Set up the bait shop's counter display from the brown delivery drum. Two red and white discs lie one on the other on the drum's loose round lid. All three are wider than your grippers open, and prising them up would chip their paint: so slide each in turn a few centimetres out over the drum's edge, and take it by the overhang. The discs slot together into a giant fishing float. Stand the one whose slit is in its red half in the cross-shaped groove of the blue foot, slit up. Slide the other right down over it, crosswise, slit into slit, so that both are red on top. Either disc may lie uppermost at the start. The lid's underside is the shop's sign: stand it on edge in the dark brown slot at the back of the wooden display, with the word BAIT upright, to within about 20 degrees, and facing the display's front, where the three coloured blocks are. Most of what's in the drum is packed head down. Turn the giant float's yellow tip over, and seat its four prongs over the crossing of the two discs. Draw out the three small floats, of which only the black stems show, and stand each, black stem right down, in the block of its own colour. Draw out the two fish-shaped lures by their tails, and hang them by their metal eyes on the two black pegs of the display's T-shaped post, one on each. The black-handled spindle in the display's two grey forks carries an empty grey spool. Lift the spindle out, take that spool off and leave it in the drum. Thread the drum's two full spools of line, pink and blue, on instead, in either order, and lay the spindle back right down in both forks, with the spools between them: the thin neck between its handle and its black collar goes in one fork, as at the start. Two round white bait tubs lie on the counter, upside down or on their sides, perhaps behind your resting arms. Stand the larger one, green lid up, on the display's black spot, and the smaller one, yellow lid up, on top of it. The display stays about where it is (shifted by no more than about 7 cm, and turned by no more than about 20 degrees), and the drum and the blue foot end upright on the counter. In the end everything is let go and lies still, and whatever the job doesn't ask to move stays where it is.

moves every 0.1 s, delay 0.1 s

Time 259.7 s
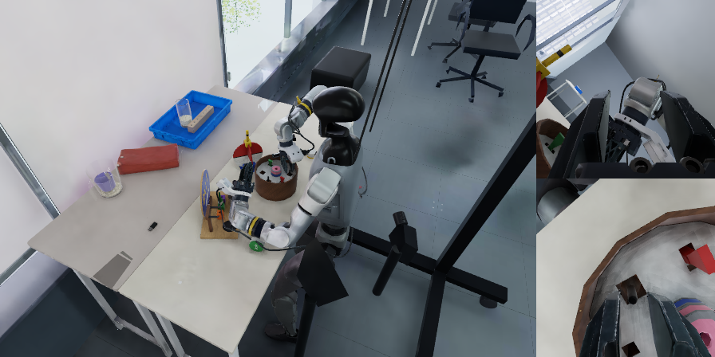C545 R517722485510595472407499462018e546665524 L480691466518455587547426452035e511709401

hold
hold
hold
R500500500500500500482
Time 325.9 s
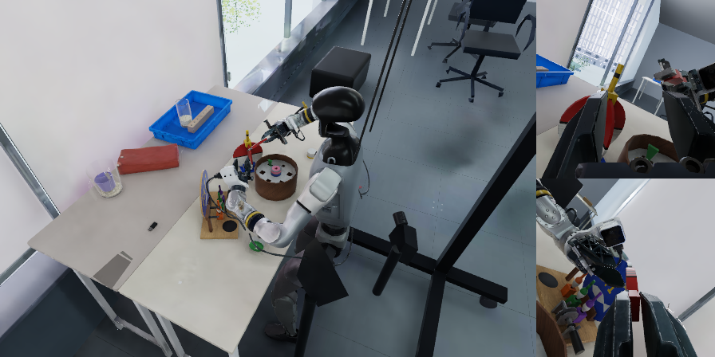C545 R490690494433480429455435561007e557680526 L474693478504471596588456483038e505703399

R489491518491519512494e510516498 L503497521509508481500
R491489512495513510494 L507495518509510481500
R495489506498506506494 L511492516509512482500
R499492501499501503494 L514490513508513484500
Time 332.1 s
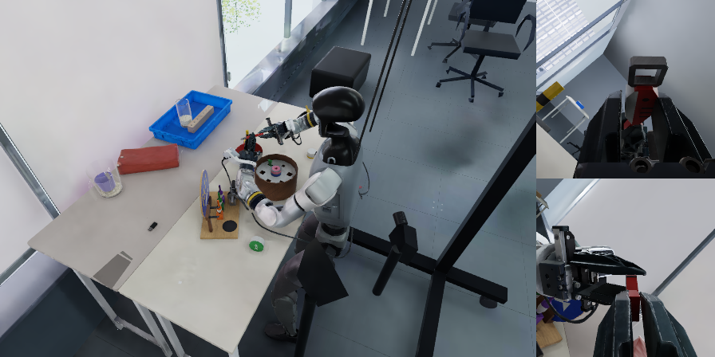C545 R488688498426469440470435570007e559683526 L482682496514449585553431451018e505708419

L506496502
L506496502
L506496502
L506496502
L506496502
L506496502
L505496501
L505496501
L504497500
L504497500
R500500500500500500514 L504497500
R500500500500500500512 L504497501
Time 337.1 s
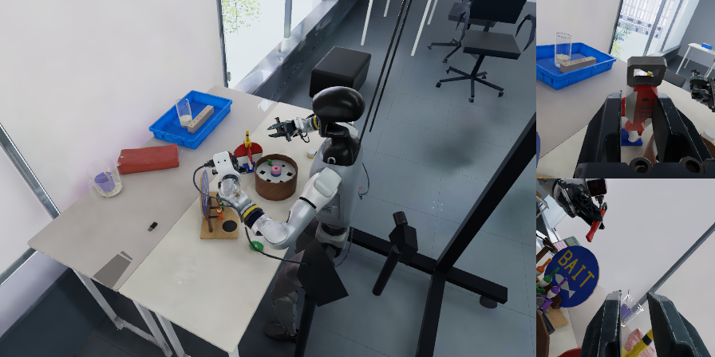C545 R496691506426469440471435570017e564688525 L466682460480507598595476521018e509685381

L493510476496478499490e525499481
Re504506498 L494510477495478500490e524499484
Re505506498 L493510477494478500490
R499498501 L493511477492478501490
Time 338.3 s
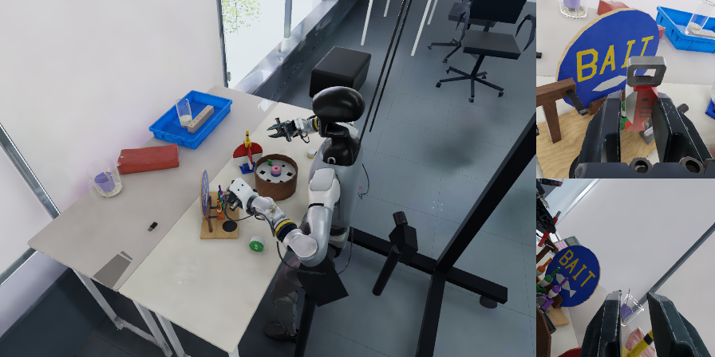C545 R497692505426469440470436570017e566690524 L463704436421536551548484586018e526687372

R499498501 L499524477489479498490
R499497501 L499524477489479498490
L500525477488479497490
L501525477488479497490
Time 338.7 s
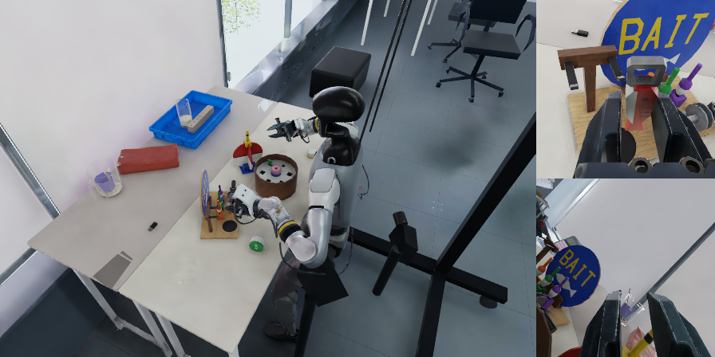C545 R497692506426469440470436570017e566691524 L462711429413543526525492597018e526692374

L501517483491486498490
L501516485491488499490
L500514485492488499490
L499515485492488499490
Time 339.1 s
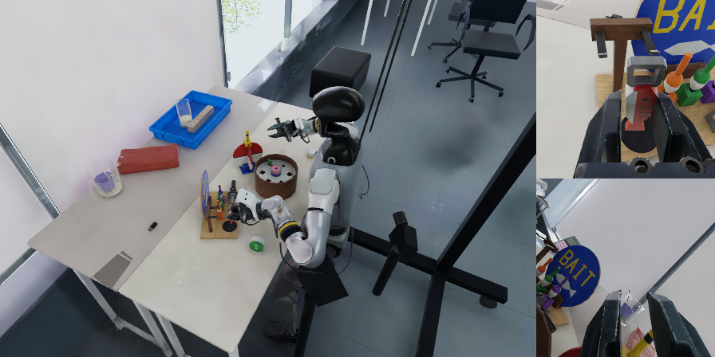C545 R497692506426469440470436570017e566691524 L463716426412546512512498599018e526696376

Re503505498 L499512485493490499490
Re504506497 L496508489494494500490
L493506492495496500490
L491505493496497500490
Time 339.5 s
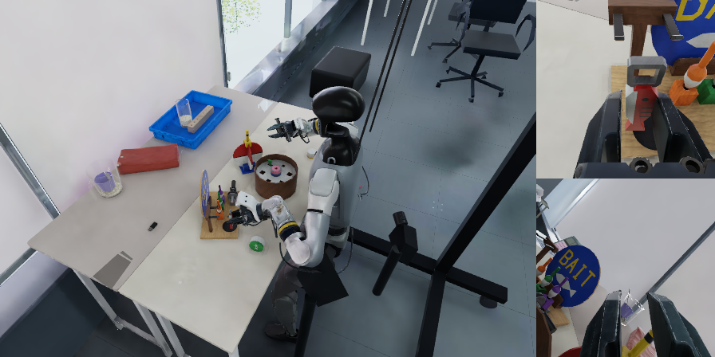C545 R496691506426469440471435570017e567692523 L462719424412547502504502600018e525699379

L492506493497497500490
L492506493497498500490
L493505494497498500490
L495503495
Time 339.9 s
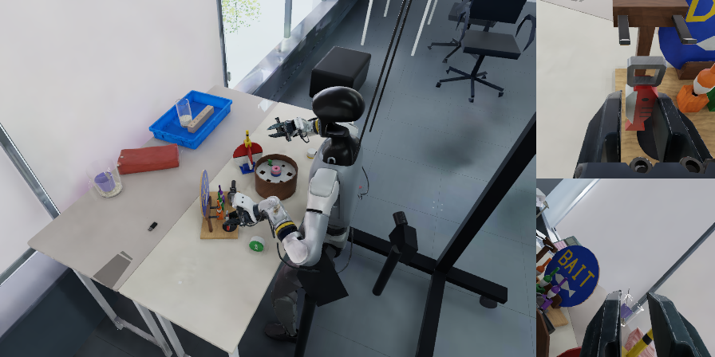C545 R496691506426469440470435570017e567692523 L459720423412547500502503600018e524700379

L498502495
L499502495
L499501495
L499501495
L499501495
L499501495
L499501495
L499501495
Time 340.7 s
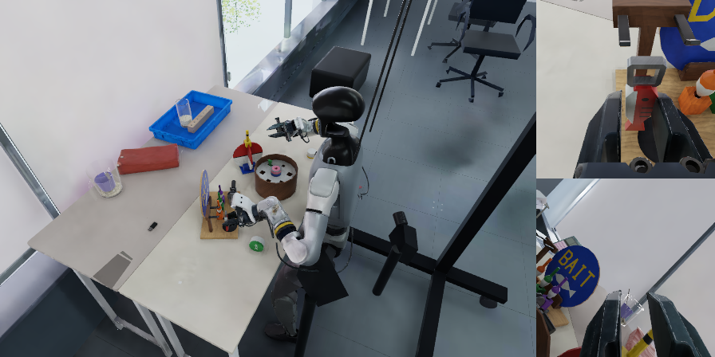C545 R496691506426469440470435570017e567692523 L459721423412548500502504600018e524700380

L499500496
L500499497
L500499498
hold
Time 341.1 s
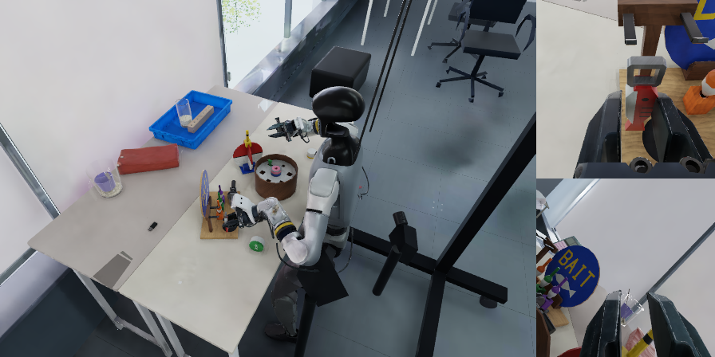C545 R496691506426469440470435570017e567692523 L459721422412548499501505600018e524700379

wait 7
L497499500
L495499498501500499490
L493499498
L492501497
L492501498502500498490
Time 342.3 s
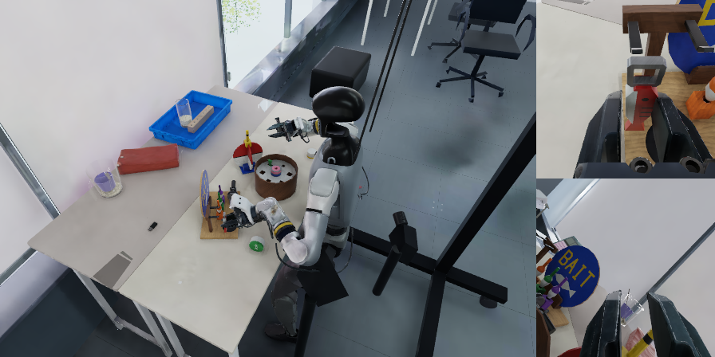C545 R496691506426469440470435570017e567692523 L457720421412547499502505600018e523699379

L492501498
L492501499
L492501499
L493502499
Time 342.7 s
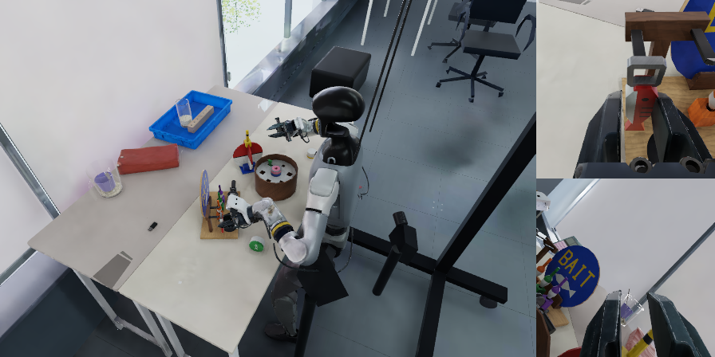C545 R496691506426469440470435570017e567692523 L455720421412548500502504600018e522699379

L493502499
L492502499
L492503500
L492503500
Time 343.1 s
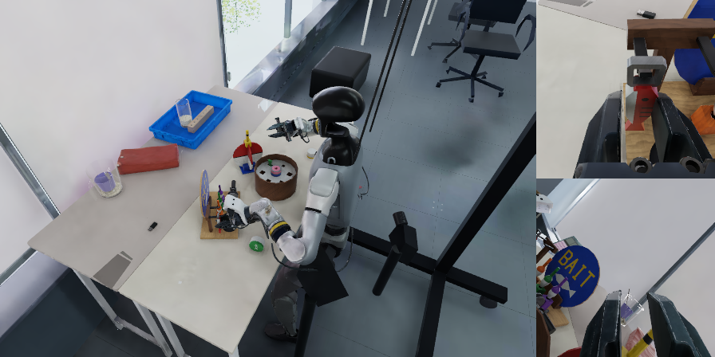C545 R496691506426469440470435570017e567692523 L453720420412548500502504600018e521699380

L492503500
L493504500
L494505500
L496504500
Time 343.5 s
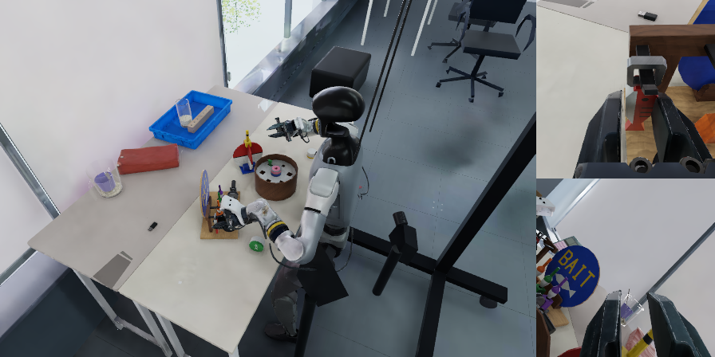C545 R496691506426469440470435570017e567692523 L451721420413548500502504600018e520699380

L497502501
L498501501
hold
hold
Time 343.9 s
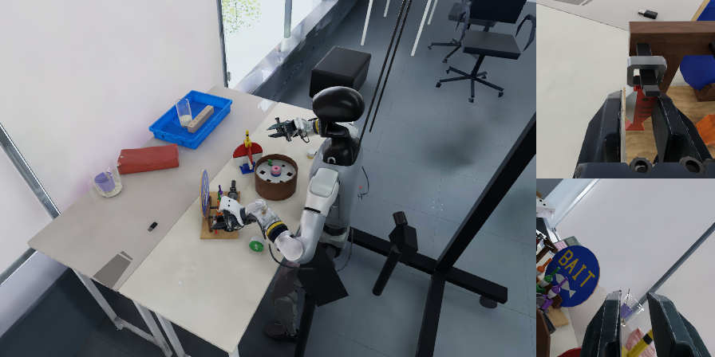C545 R496691506426469440470435570017e567692523 L450722420413549500502504600018e520699381

hold
R492502491502496495500 L499500500500500500522
R485503483504492491500 L499500500500500500522
R480504477506488488500 L499500500500500500517
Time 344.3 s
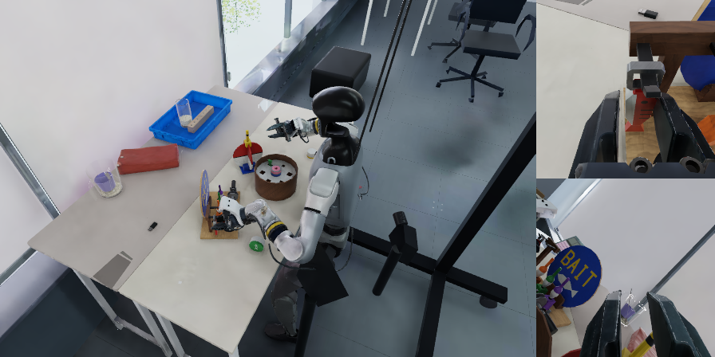C545 R493692502428475435462435566017e564691524 L450722420413549500502504600037e520699381

R479506477506488487500
R481508476507488487500 L507496500
R484508475508488488500 L515493500
R487508474510488489500 L525486501
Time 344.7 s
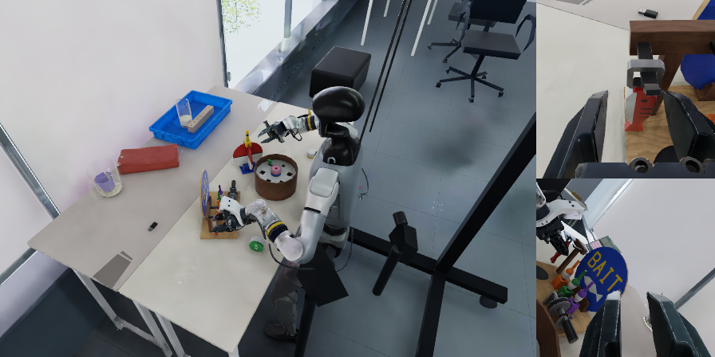C545 R487694493437491423444436553017e557689524 L453721420413549499502505600038e522698379

R489507474511488490500 L530481502502501501500
R492508474512488491500 L524476505505507506500
R494508475513488492500 L514473507508512511500
R497509476514489494500 L503470509509515515500
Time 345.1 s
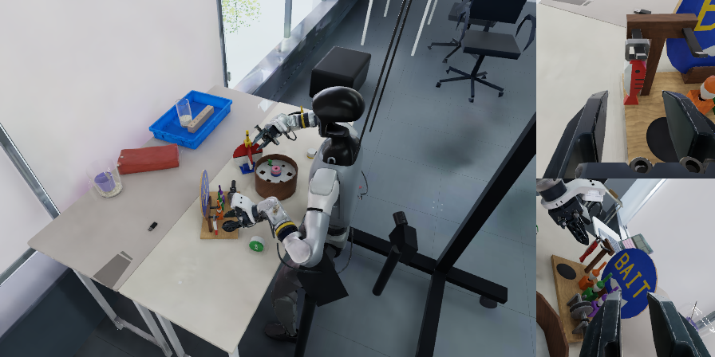C545 R484696484449508415432436535017e551686524 L461715421410544509510500599038e527694375

R498508477515489495500 L499468511510516516500
R501508478516490496500 L497470513508518515500
R502508480517490497500 L497472513506519514500
R505509482517491497500 L494477514503519512500
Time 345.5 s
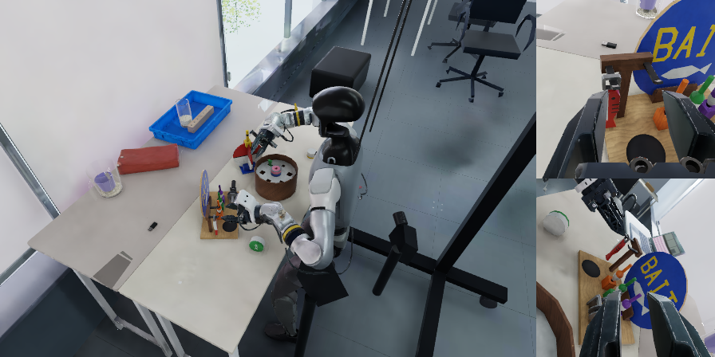C545 R485698477460526412425436515017e547683524 L460705426409527532532495595038e530690372

R505508484517491498500 L494481515501520509500
R506508486518492498500 L493488517500521504500
R506507489518492499500 L492492518500521501500
R507508491519493499500 L492499520501520496500
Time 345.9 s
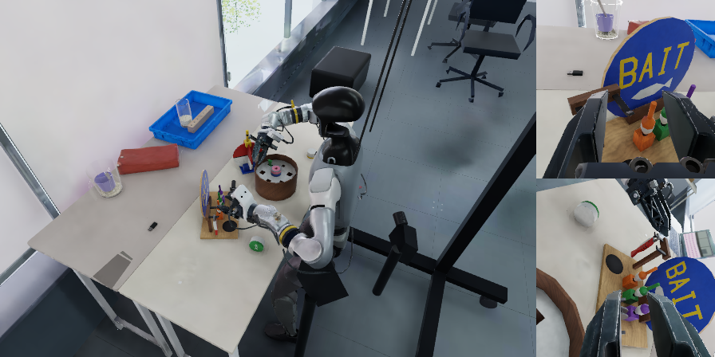C545 R487701472470544415423437494017e544679523 L458700434420521555556498583038e527687372

R506508493519494500500 L493504521501520492500
R507507494519494500500 L496510522501519488500
R507507497519494501500 L498512522502518485500
R507507499519495501500 L501513523504517484500
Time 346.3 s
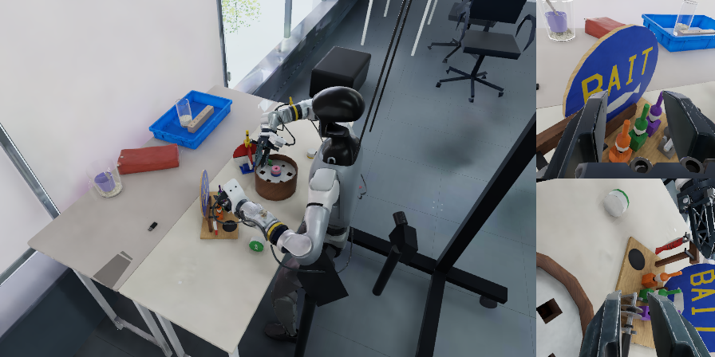C545 R490703469478561424423441475017e542675523 L457701444438527574574489566038e519686375

R506506501519496501500 L503512523505516483500
R506506503520496501500 L505511523506515482500
R506506504520496501500 L506509523507514482500
R506506507520497502500 L508506523509513482500
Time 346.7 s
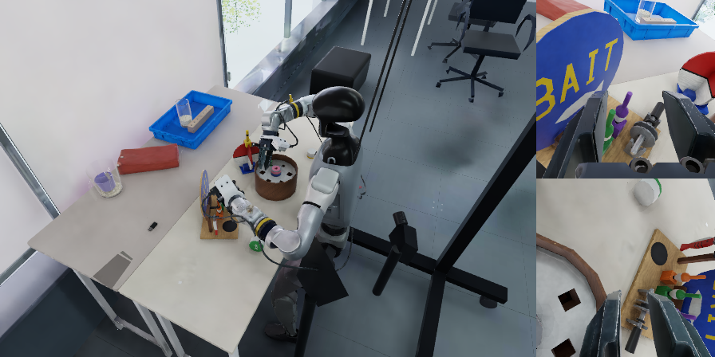C545 R493705470482577438425448458017e540671522 L459703453459530586582471549038e513688379

R505505508519497502500 L509503523511512482500
R505505510520497502500 L510499522512512482500
R504505512520497502500 L510496521513512483500
R504505513520497502500e495494497 L511493520514511484500
